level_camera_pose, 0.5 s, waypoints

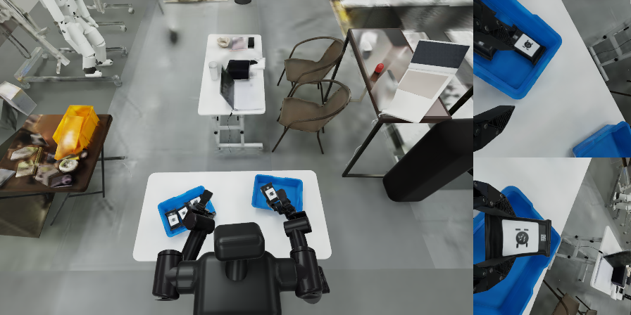R 190 1419 615, -29 66 69, 89 -8 45, 63. L -208 1400 537, 9 89 44, 88 14 -46, 91. Camera 1574, -2 84 54, 100 2 0
R547855404471566569589492545063 L448850384509589544588514454091

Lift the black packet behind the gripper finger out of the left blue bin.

R568864413507570571599500490042 L431859380491590542599505510090
